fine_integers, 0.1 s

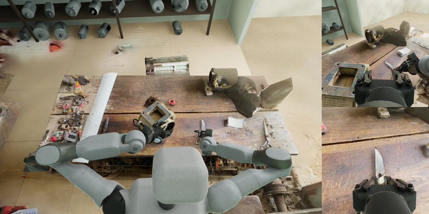R 494 -298 12, 63 -12 -77, -18 -98 1, 24. L 392 -32 332, 58 -58 -57, -71 -71 -1, 62. Camera -96 3 1285, 55 1 -84, -3 -100 -3
49370,-29813,1180,28812,-2533,10446,2417,39172,-3204,33213,23201,-9666,12109,6162

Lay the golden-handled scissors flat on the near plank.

49351,-29801,1132,28815,-2517,10433,5204,39172,-3204,33213,23206,-9665,12106,6210
